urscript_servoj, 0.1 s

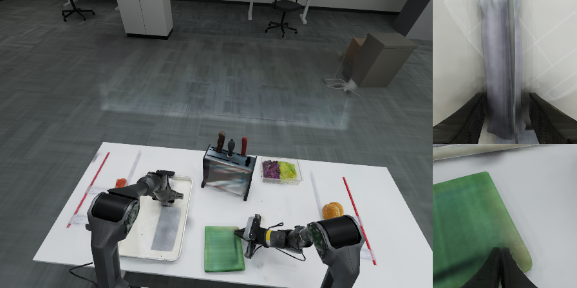R joints 15 110 -24 -61 -53 8, 241 -70 36, 26 78 -56, 95 -30 1, 0. L joints -7 113 -62 -3 33 -5, 369 243 22, 16 0 -99, -4 -100 0, 39. Camera -57 24 897, 66 2 -75, 6 -100 3
servoj([0.2566, 1.9140, -0.4117, -1.0642, -0.9300, 0.1313]) # right
rq_move(255) # right
servoj([-0.1225, 1.9703, -1.0796, -0.0482, 0.5839, -0.0798]) # left
rq_move(167) # left

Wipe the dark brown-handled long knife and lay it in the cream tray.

servoj([0.2568, 1.9178, -0.4113, -1.0816, -0.9037, 0.1412]) # right
servoj([-0.1209, 1.9427, -1.0910, -0.0460, 0.6209, -0.0800]) # left
rq_move(164) # left
